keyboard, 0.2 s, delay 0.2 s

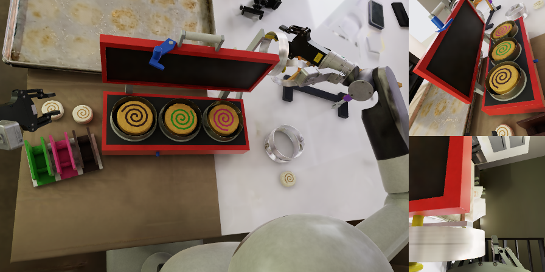R 398 559 521, -71 26 65, -3 -94 34, 22. L -166 652 269, 68 47 57, 25 57 -78, 34. Camera 864, 28 91 32, 96 -29 0

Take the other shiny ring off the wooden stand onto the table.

R> d23 r4 s21 i3 e3 l9
